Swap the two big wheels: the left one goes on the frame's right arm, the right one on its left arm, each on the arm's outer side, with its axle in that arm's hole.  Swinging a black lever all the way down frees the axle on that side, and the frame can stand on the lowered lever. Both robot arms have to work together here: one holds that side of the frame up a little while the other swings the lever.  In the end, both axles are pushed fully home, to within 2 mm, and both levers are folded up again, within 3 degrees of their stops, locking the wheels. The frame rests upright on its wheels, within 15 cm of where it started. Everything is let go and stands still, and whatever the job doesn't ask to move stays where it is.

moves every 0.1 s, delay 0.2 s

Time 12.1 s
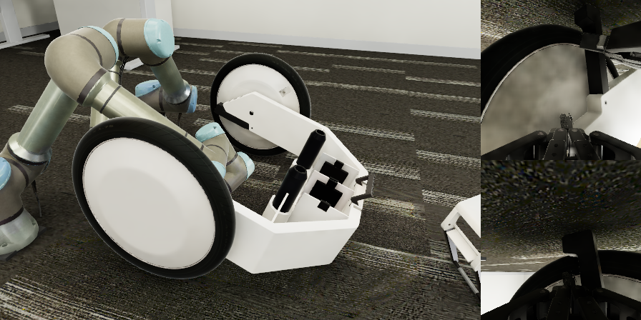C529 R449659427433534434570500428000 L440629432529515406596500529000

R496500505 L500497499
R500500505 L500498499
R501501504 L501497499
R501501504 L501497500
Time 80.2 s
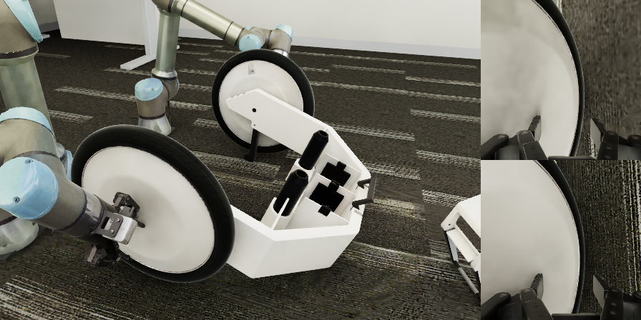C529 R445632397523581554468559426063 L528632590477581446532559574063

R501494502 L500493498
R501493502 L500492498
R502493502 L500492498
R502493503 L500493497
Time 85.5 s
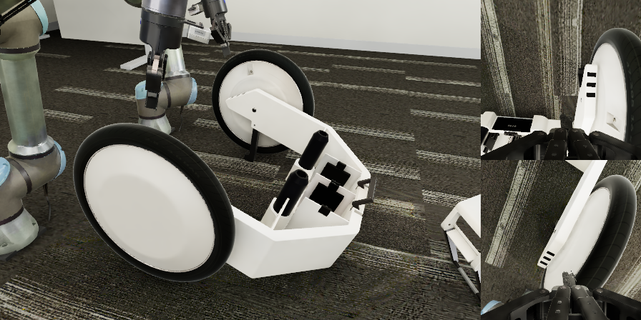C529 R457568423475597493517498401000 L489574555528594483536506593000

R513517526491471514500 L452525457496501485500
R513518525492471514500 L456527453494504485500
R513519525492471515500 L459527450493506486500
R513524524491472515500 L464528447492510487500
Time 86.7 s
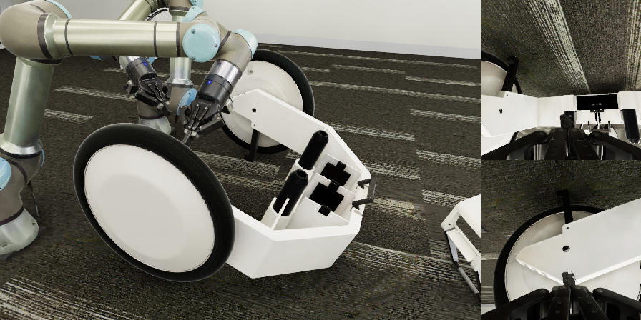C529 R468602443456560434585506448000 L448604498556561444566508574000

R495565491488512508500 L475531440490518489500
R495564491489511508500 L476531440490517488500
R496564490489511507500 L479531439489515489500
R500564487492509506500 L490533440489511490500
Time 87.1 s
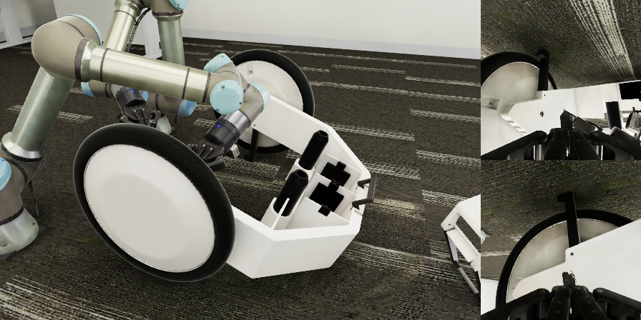C529 R467626441441544433577506436000 L439614476549544425582506557000

R503563484493507504500 L500536440488508492500
R508562480497503502500 L510537441488504493500
R511561478 L513538442487502493500
R508539485 L509524463492500496500
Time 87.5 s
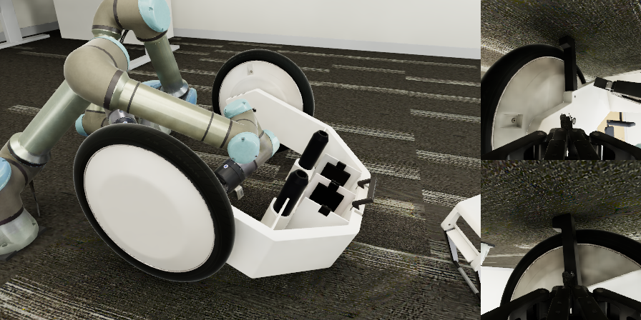C529 R467649436431533435570504428000 L436626454542527413589503545000

R503517494 L504511485497500498500
hold
hold
hold
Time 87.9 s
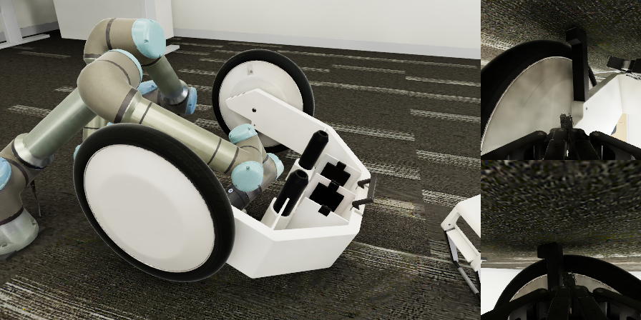C529 R469661431431533435569504428000 L439634442543517411590502544000

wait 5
R498499495 L501499494
R496499490 L502499488
R495499487 L503498485
R496499486 L503501485
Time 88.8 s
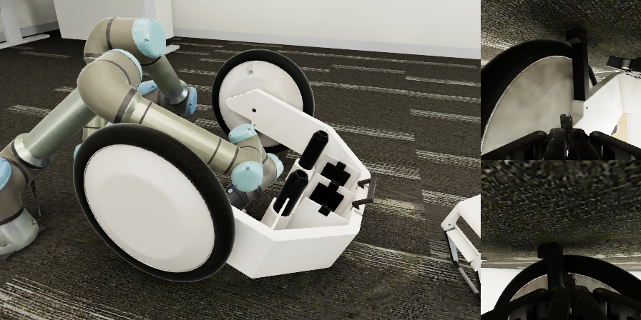C529 R469661431431533435569504428000 L439634441543517411590502544000

R496499486 L504500485
R496499486 L504501485
R495499486 L504501485
R495499486 L504501485
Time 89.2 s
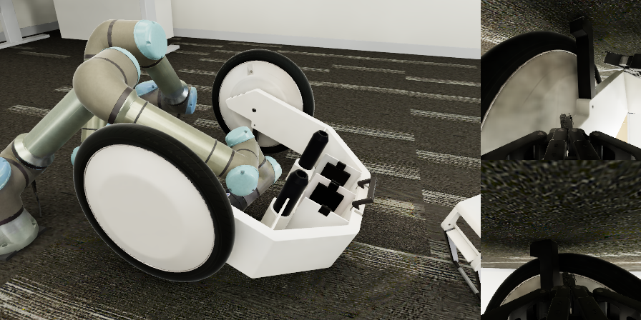C529 R467661426431533435569504428000 L440633436543517411590503544000

R495499486 L504501485
R496499492 L503500491
R497500497 L501499496
L500498500
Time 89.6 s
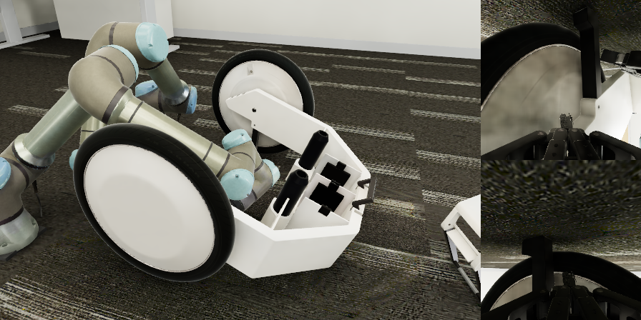C529 R465661421431533435569504428000 L441632431543517411590503544000

R498500500 L500496500
L500496500
R498500500 L500496500
R499500501 L500496500
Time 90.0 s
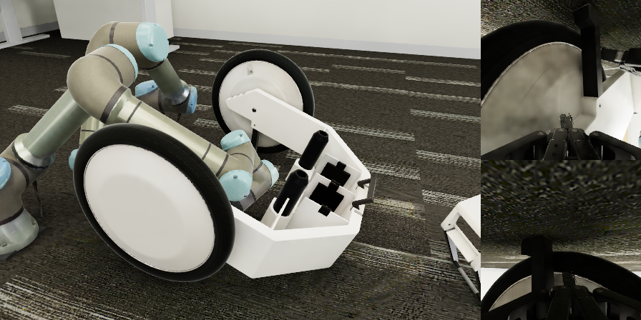C529 R464661421431533435569504428000 L442631430543517411590502544000

R499500501 L500495500
R499500501 L501494500
L501492500
R498500501 L501491501
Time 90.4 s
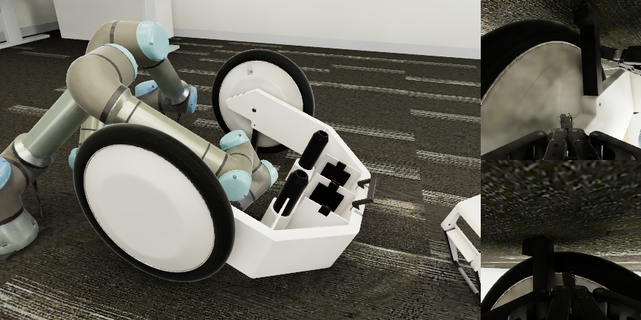C529 R464662421431533435569504428000 L441631430543518411590502544000

L502490501
R498500501 L502489501
L503489501
R499500501 L503488501
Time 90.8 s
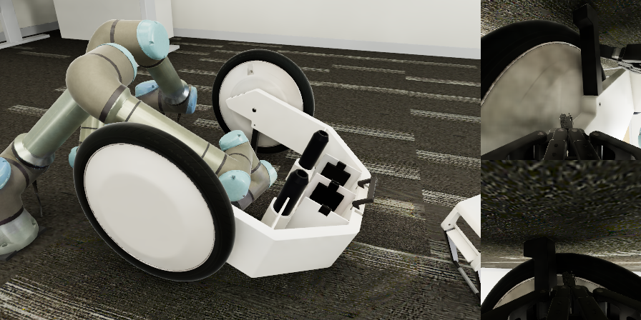C529 R463662422431533435569504428000 L442630430542519411590501543000

R499500501 L503488501
R496499502 L503489501
R493497503 L502489501
R489495505 L502491501
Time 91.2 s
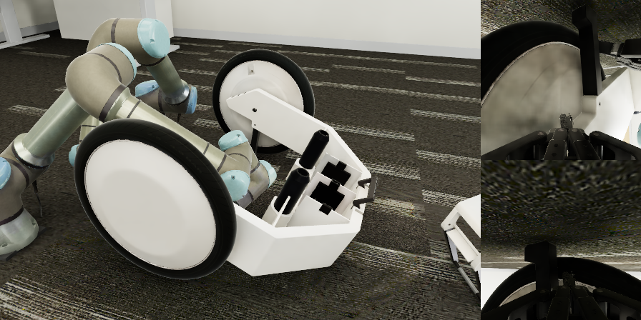C529 R463662422431533435569504428000 L442629431542519411590502543000

R487494506 L502492500
R489496505 L502493500
R488496505 L502493500
R487497505 L502493500
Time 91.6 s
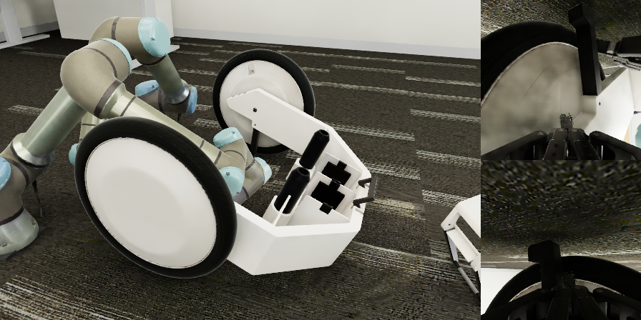C529 R459660423431533435569504428000 L442628431542519411590501543000

R485496506 L502493500
R488497506 L502493500
R488496506 L502493500
R487496506 L502493500
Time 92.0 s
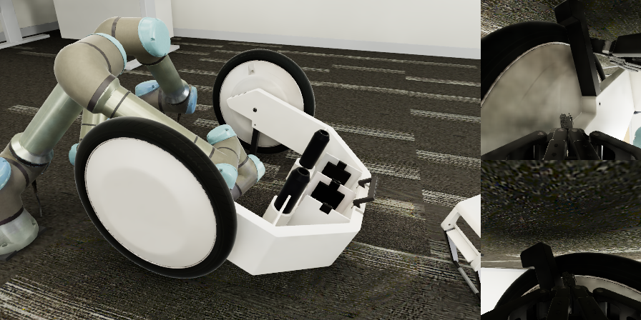C529 R455659425431533435569504428000 L442628431542519411590501543000

R485496506 L502493500
R485496507 L502493500
R487496506 L502493500
R487495506 L501494500
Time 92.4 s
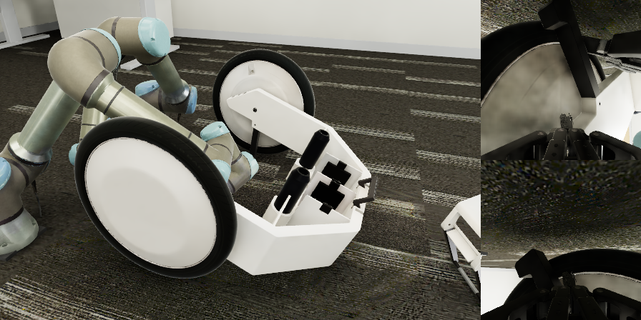C529 R450658427431533435569504428000 L442628431542519411590501543000

R487493505 L501495500
R486492506 L501497499
R487492506 L500498499
R489494505
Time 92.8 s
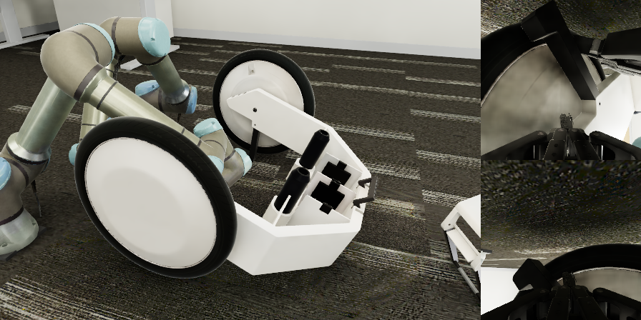C529 R445656429431533435569504428000 L442628431542519411590502543000

R495500505 L500500499
R500505505 L499502498
R502506504 L500501498
R503506504 L500500499
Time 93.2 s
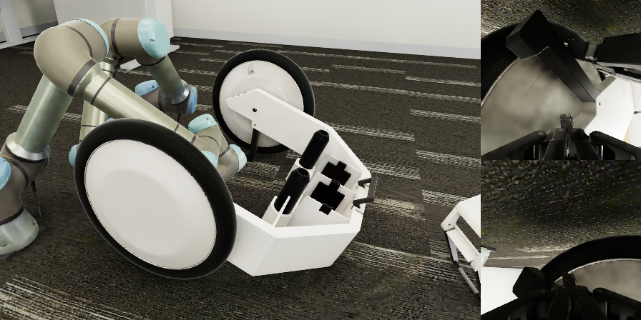C529 R442654431431533435569503428000 L442629430542518411590502543000

R504506505 L500500499
R503506505
R503506504 L500501499
R503505504 L499502498
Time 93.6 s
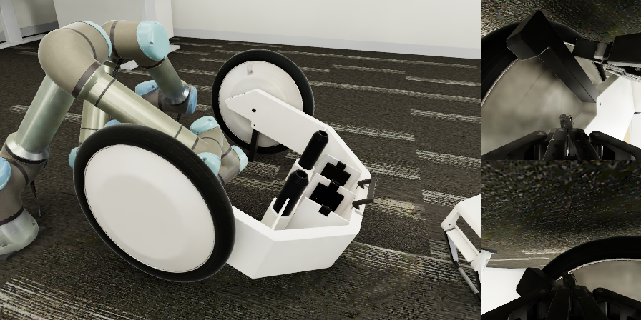C529 R443656433431533435569503428000 L441631430542518411590502543000

R504506504 L499504498
R503505504 L500503499
R502505504 L500503500
R502505504 L501502500
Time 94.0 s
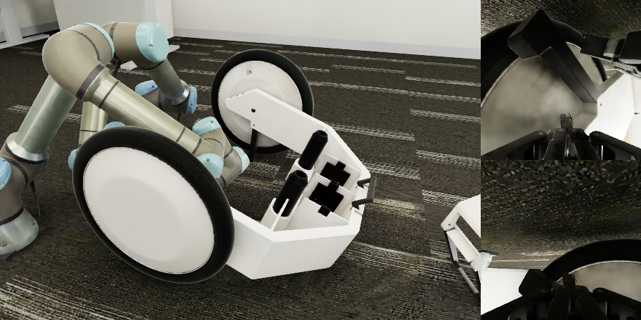C529 R444658434431533435569503428000 L441632429542518411590502543000

R502505503 L501502500
R502503502
R502503502 L502501500
R502503502 L502501500
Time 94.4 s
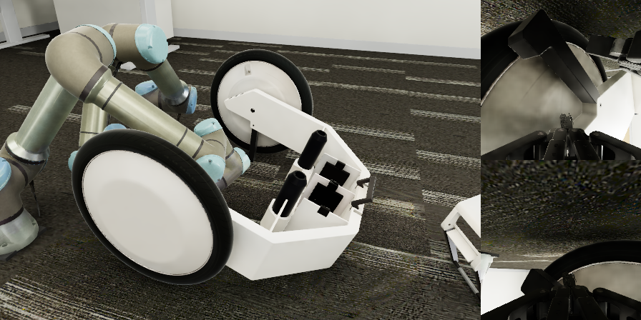C529 R445659435431533435569503428000 L440634429542518411590502543000

R501504502 L502501500
R502503502 L502501500
R501503502
R502503502 L502501500
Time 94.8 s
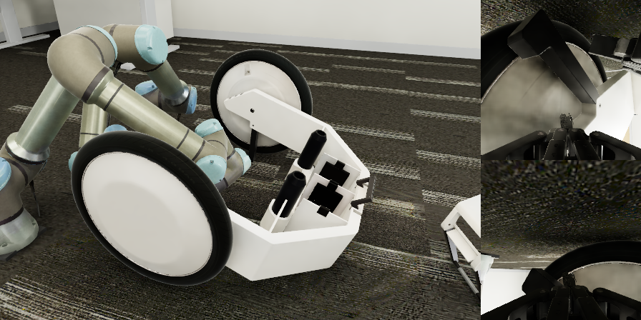C529 R446660436431533435569503428000 L440634429542518411590502543000

R501503502 L502500500
R501503502 L502501500
R501503502 L502502500
R501503502 L502502500
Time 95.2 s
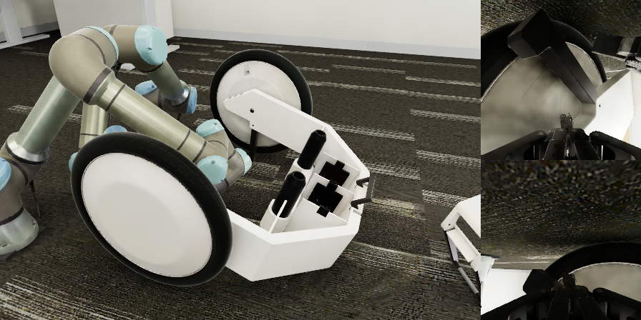C529 R446661437431533435569503428000 L440635429542518411590502543000

R502503502 L501503500
R501503501 L501504500
R501503501 L501504500
R501502501 L501504500
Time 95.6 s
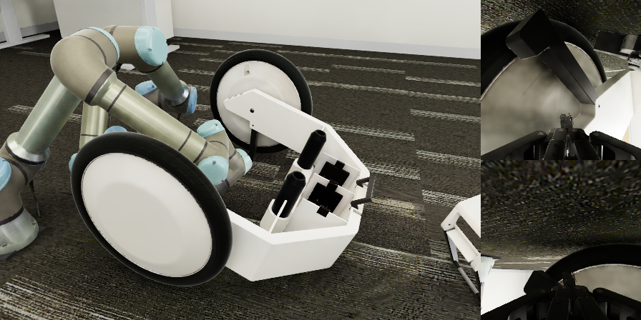C529 R447661438431533435569503428000 L441635429542517411590502543000

R501502501 L500503500
L500502499
L500501499
hold
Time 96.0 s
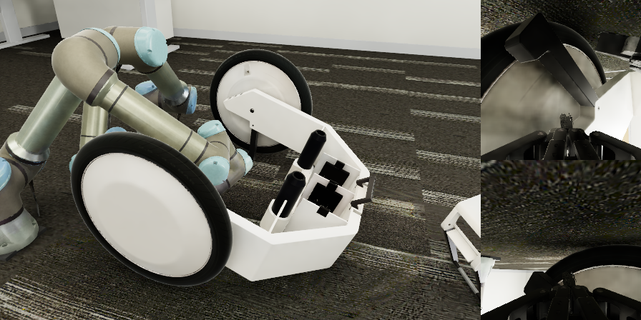C529 R447662438431533435569503428000 L441636430543517411590502544000

L500502500
hold
hold
hold
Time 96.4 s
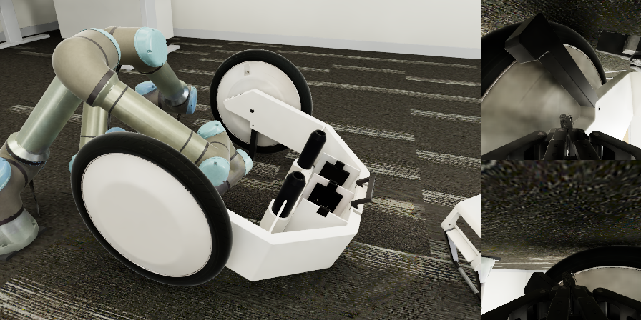C529 R447662438431533435569504428000 L441636429543517411590502544000

hold
R516485513505496495500
R532470526510493490500
R545459537516490485500 L502505519501502500500
R545460538517490484500 L503510537501503500500
R541469544522490482500 L508526533508512501500
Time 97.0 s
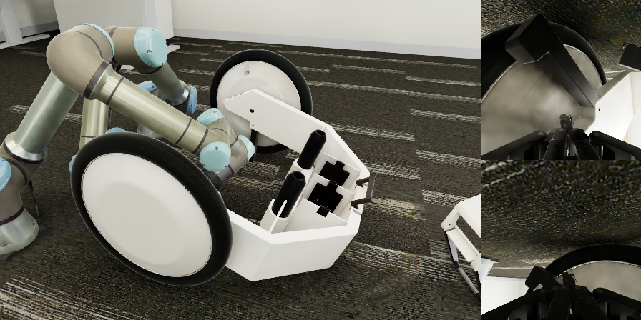C529 R454656444437543435573504432000 L441637430542517411590502544000

R538475548525491481500 L511536514513520502500
R532485551529492481500 L515545499517526503500
R528490550529493482500 L513545496517527503500
R525494550530494483500 L513545493517526502500
